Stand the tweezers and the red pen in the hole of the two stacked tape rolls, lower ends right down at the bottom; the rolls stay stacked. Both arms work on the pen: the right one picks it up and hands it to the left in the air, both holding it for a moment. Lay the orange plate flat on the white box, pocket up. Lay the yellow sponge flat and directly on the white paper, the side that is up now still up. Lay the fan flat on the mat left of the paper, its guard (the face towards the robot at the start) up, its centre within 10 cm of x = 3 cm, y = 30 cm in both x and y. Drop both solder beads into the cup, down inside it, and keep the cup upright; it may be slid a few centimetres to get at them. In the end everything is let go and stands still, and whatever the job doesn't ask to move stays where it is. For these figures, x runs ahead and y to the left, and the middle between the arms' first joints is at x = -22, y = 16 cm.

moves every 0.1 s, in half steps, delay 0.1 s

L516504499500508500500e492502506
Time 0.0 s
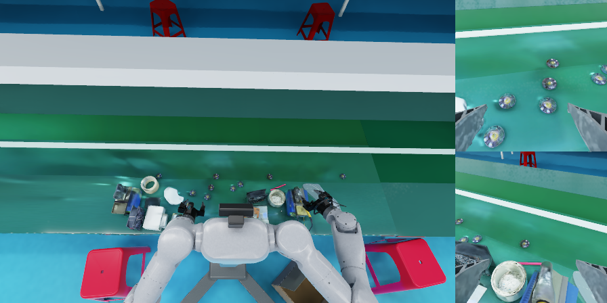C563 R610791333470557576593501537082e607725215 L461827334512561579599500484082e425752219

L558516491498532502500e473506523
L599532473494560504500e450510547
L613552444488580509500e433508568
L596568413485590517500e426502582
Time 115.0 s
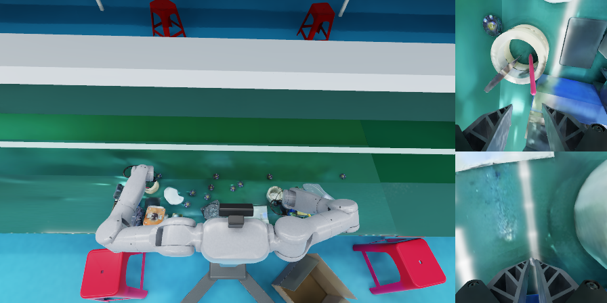C563 R592862327500600499515500599004e624736291 L381824360467593517508521402030e395743276

R502468500
R502470500
R502470502
R502470502
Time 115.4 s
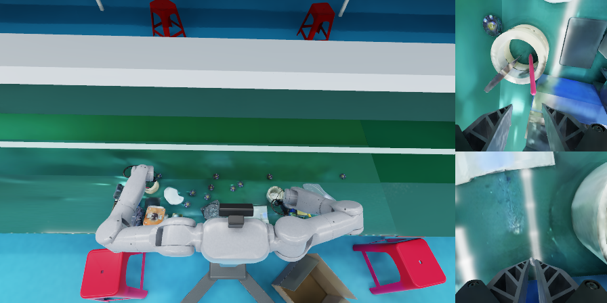C563 R592856327500600499515501599004e625733288 L381824360467593517508521402030e395743276

R500470502
R500468502
R500468504
R500472504
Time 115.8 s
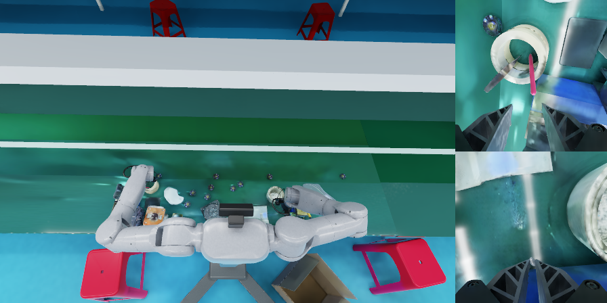C563 R592850327500600499515501599004e627730286 L381824360467593517508521402030e395743276

R500484504
R500494502
hold
hold
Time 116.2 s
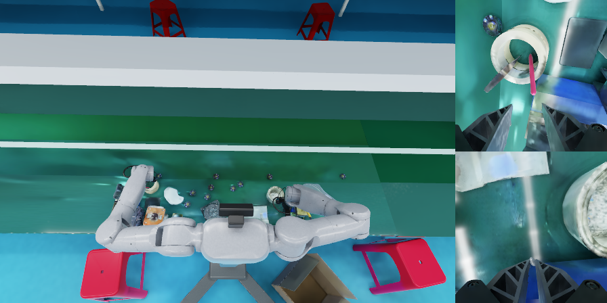C563 R592848327500600500515500599004e627729285 L381824360467593517508521402030e395743276

hold
R497500512
R493500522
R490500531
R488500531
R488500531
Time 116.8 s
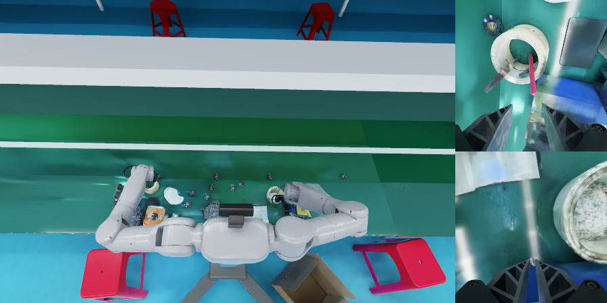C563 R591848332500600500516500599004e626730288 L381824360467593517508521402030e395743276

R488500531
R488500531
R491500520
R491500520
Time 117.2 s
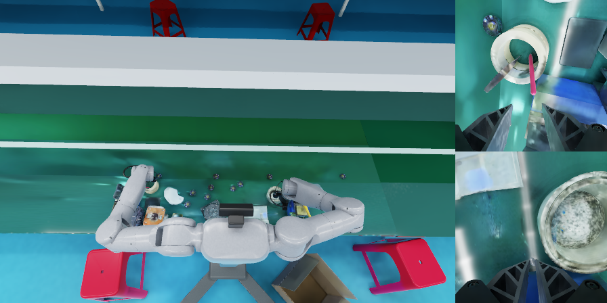C563 R589848337500600500515500599004e625731292 L381824360467593517508521402030e395743276

R491500524
R488498531
R488498531
R489500529
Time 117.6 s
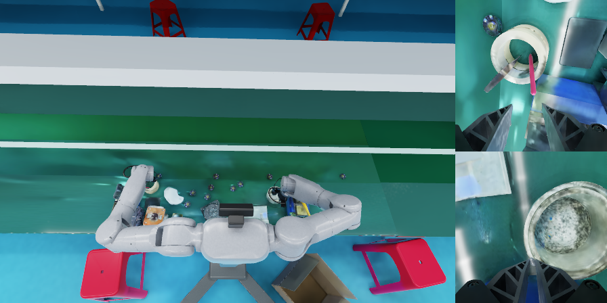C563 R587847342500600500515500599004e623732295 L381824360467593517508521402030e395743276

R489500527
R489500523
R491500520
R493500516
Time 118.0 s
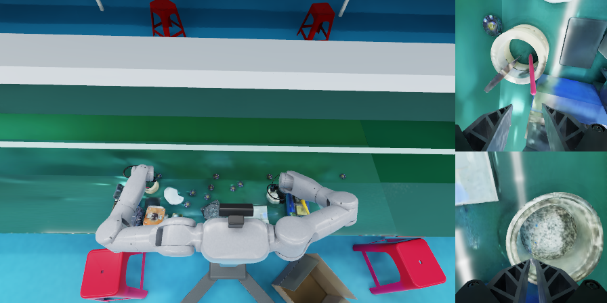C563 R586847346501600500516500599004e621733298 L381824360467593517508521402030e395743276

R495506512
R495510510
R494512508
R494512504
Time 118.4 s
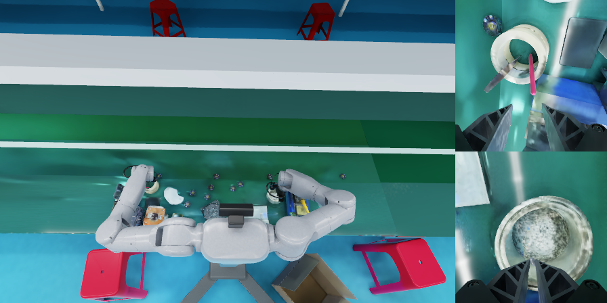C563 R586848349501600500516500599004e620734300 L381824360467593517508521402030e395743276

R494512504
R494510504
R494510504
R496510502
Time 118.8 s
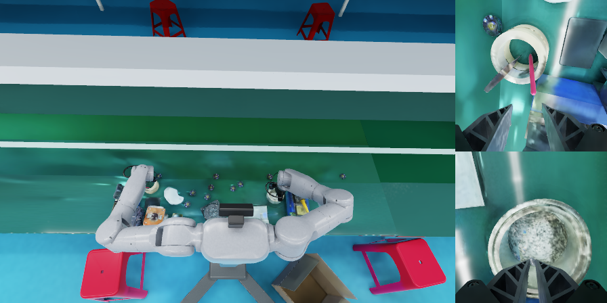C563 R585850350501600500516500599004e619735301 L381824360467593517508521402030e395743276

R496510502
R496510504
R494510504
R494510504
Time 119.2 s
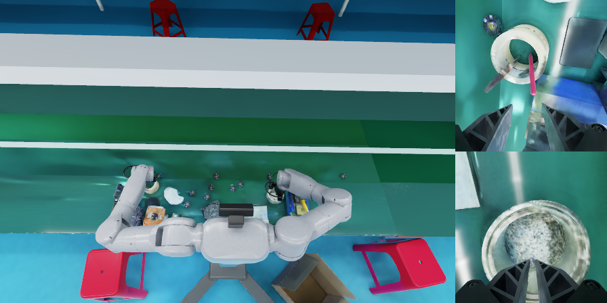C563 R585852351501600500516500599004e618736302 L381824360467593517508521402030e395743276

R494510502
R496510504
R496510502
R496506500
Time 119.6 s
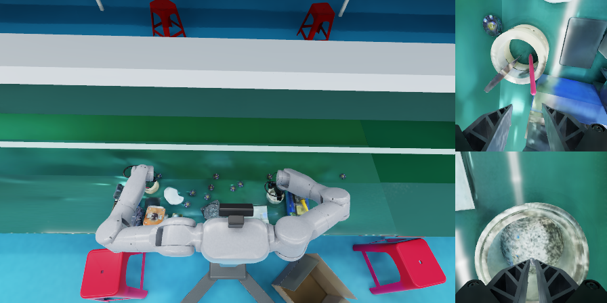C563 R585853352501600500516500599004e617737303 L381824360467593517508521402030e395743276

R496504498
R496502500
R496502500
hold
hold
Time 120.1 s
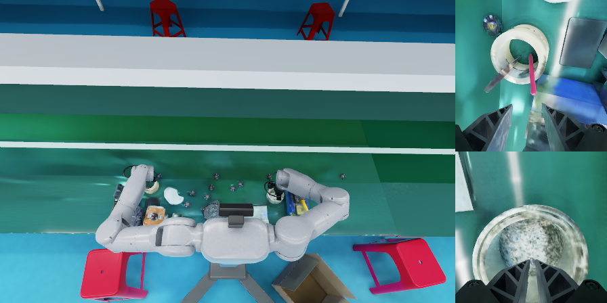C563 R584853352501600500515500599004e617738304 L381824360467593517508521402030e395743276

hold
hold
R500500500500500500516
R500500500500500500516
R500500500500500500510
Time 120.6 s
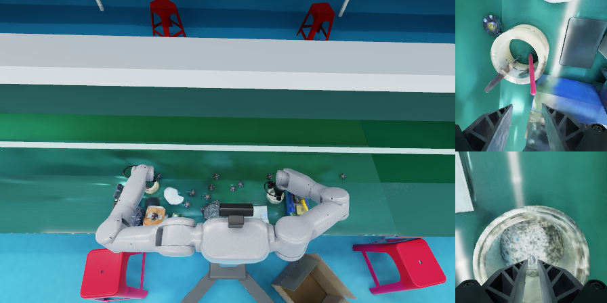C563 R584853352500600500515500599018e617738304 L381824360467593517508521402030e395743276

hold
hold
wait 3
R500488500
R500476500
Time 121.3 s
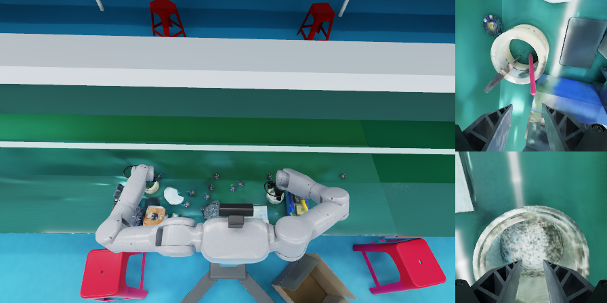C563 R584853351500600499515501599019e617737303 L381824360467593517508521402030e395743276

R502468502
R504468502
R504468502
R504468502
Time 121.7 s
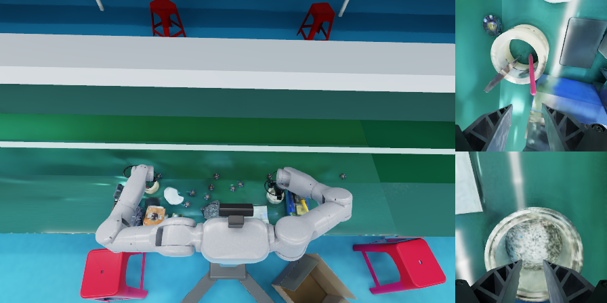C563 R584847351500600499515501599019e619735302 L381824360467593517508521402030e395743276

R504472504
R502472504
R502470504
R502468504
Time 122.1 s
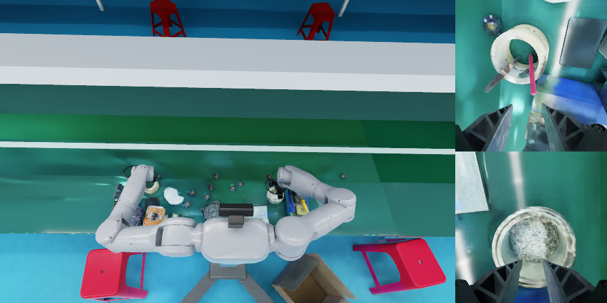C563 R584842351500600499515501599019e620732300 L381824360467593517508521402030e395743276

R504466504
R502466502
R502466502
R502474502
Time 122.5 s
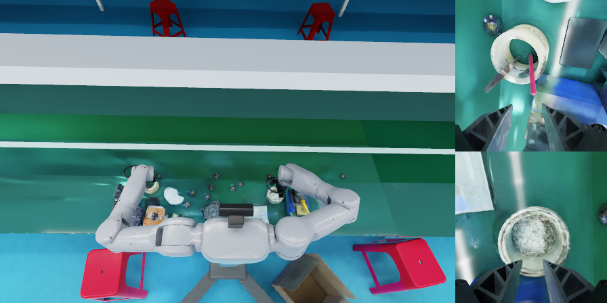C563 R584836351500600499515501599019e622730299 L381824360467593517508521402030e395743276

R504486504
R504494502
R502496502
hold
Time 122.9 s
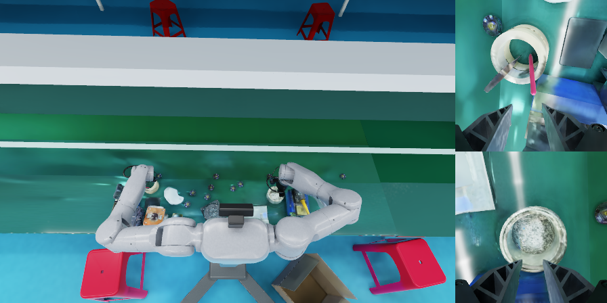C563 R584834351500600500515500599019e622728298 L381824360467593517508521402030e395743276

hold
R500498500e502498498
R496498498500502502500e502494500
R490498495500502504500e500490502
R486496491498504506500e500484506
R483494489496504506500e498480508
R484492491498506506500e499476510
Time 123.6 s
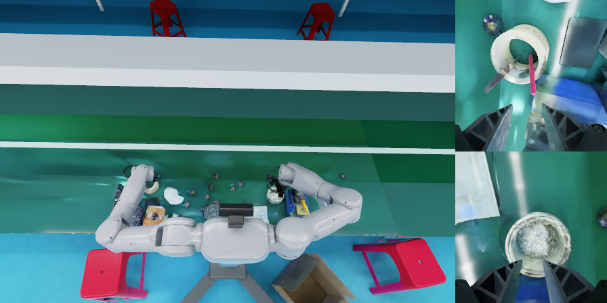C563 R581834349496600498519503598019e622725299 L381824360467593517508521402030e395743276

R481490489496508506500e497470512
R487488485496510506500e497466512
R493486486496512504500e496460508
R501484484496516502500e496458506
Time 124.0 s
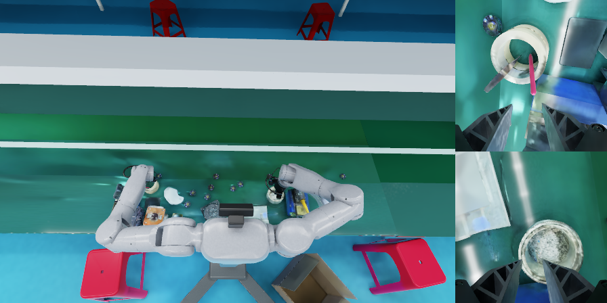C563 R578832345491599495527507596019e622719301 L381824360467593517508521402030e395743276

R509482486498522502500e498452504
R519482483496526500500e498450500
R529480484496528498500e498448496
R539478484498532496500e498446492
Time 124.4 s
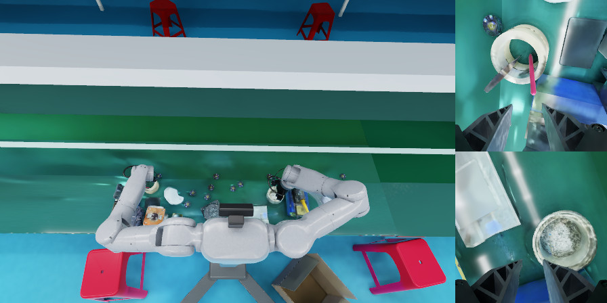C563 R581829341488599493545511588019e622710301 L381824360467593517508521402030e395743276

R547476484498536494500e497444486
R555474483500538492500e497446482
R559474483499542490500e497448478
R563472479499544490500e497450474
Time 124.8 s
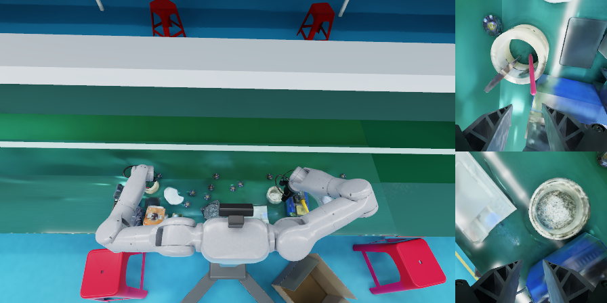C563 R591825336491599494570511571019e621700297 L381824360467593517508521402030e395743276

R565472477499544490500e497452472
R565474475499544490500e498456468
R563474473499542490500e498462468
R559476471499542490500e498464466
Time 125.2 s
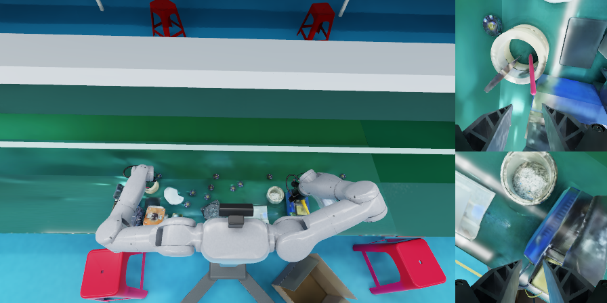C563 R604820330496600495590506544019e621691292 L381824360467593517508521402030e395743276

R553478471502540492500e498470468
R545482472502534492500e498474470
R537484472500530494500e499480474
R527486477500524496500e497484480
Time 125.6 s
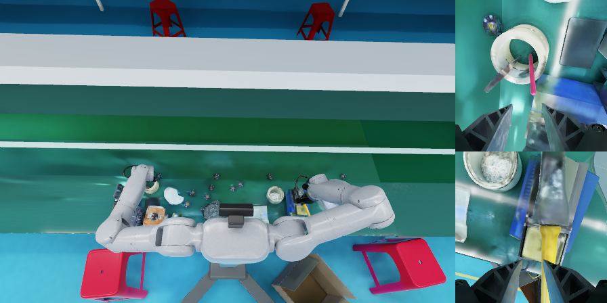C563 R613817324499600495598502519019e621686286 L381824360467593517508521402030e395743276

R521490483500518496500e497488484
R514494491500510498500e500494492
R506498496e500498496
R504498498
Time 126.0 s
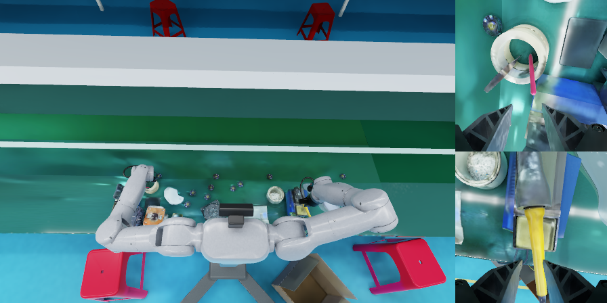C563 R615816321500600495599500511019e620685284 L381824360467593517508521402030e395743276

hold
hold
hold
R502512500500502500540
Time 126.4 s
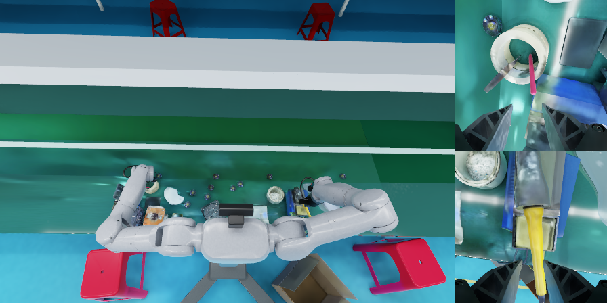C563 R616815321500600495599500511019e621685284 L381824360467593517508521402030e395743276

R502524500500504500540
R500532498498504500529
R500532498498504500510
R500532498
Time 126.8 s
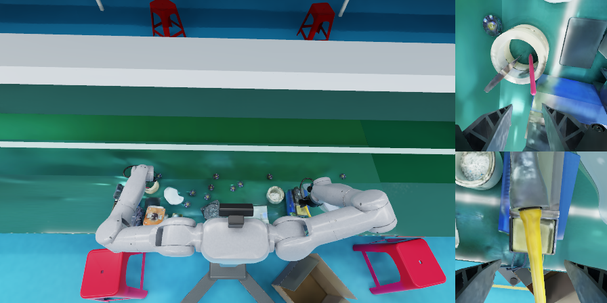C563 R616820322501600495600500509061e623689284 L381824360467593517508521402030e395743276

R500534496500504500500
R500534496500506500500
R498530496
R500518496
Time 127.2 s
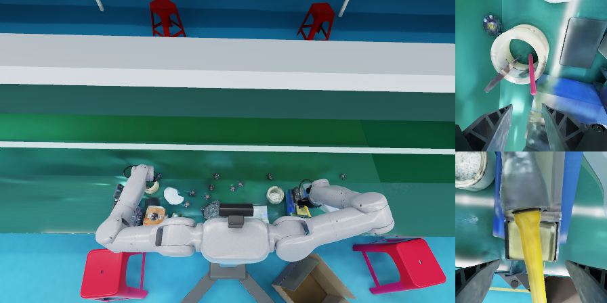C563 R616826322501600495600500506061e625695284 L381824360467593517508521402030e395743276

R500518496
R500520500
R500522496
R500522496
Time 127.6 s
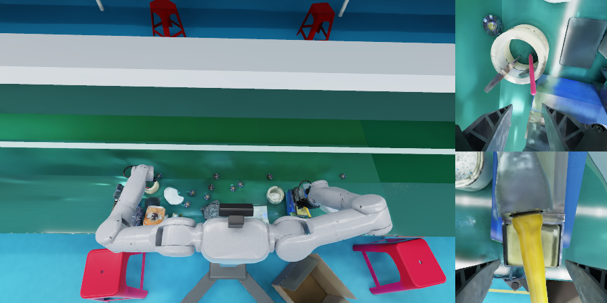C563 R616830322501600495600500506061e626699283 L381824360467593517508521402030e395743276

R500520496
R500518496
R502516496
R502514496
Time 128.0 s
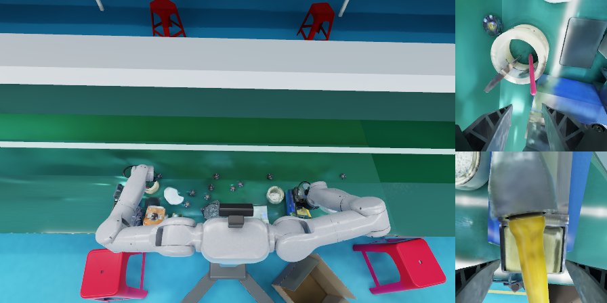C563 R616833322500600495600500506061e627703283 L381824360467593517508521402030e395743276

R502512496
R500512498
R500512498
R500512496
